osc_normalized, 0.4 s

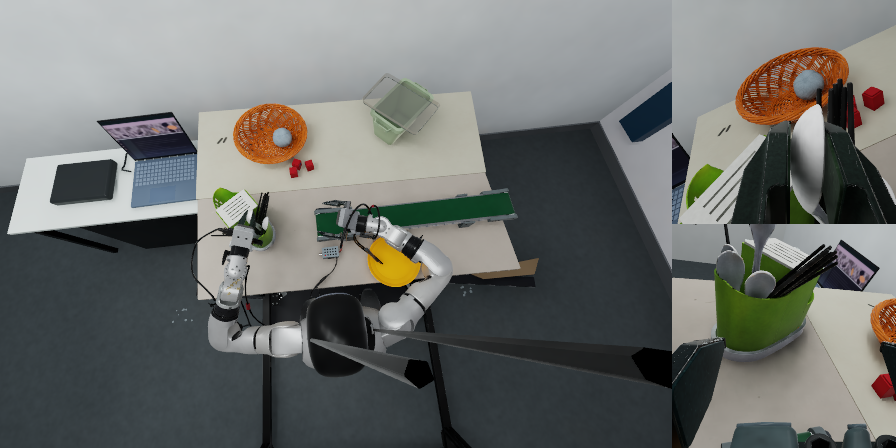R 320 14 218, 34 92 -19, 93 -29 23, 81. L 345 224 245, 97 -22 -11, -24 -90 -36, 13. Camera 53 -4 987, 30 -2 -95, -12 -99 -1

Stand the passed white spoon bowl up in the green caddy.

[0.000, 0.000, 0.000, 0.000, 0.000, 0.000, -1.00, 0.020, -0.004, -0.246, 0.003, 0.006, 0.003, 1.00]
